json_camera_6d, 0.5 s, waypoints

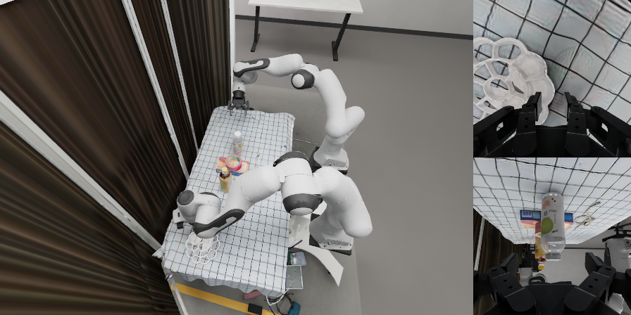R 10 -286 1422, -3 99 -15, 100 3 -2, 85. L -203 357 1108, 0 60 80, -26 -77 58, 30. Camera 1164, 0 -59 -80
{"right": {"position": [0.010, -0.286, 1.422], "rotation": [0.015, 0.150, 0.989, 0.999, 0.027, -0.019], "gripper": 0.085}, "left": {"position": [-0.203, 0.357, 1.108], "rotation": [-0.967, 0.205, -0.153, -0.256, -0.773, 0.580], "gripper": 0.030}}

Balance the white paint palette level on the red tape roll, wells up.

{"right": {"position": [0.011, -0.287, 1.422], "rotation": [0.015, 0.150, 0.989, 0.999, 0.028, -0.020], "gripper": 0.085}, "left": {"position": [-0.203, 0.379, 1.142], "rotation": [-0.967, 0.203, -0.153, -0.255, -0.775, 0.578], "gripper": 0.030}}
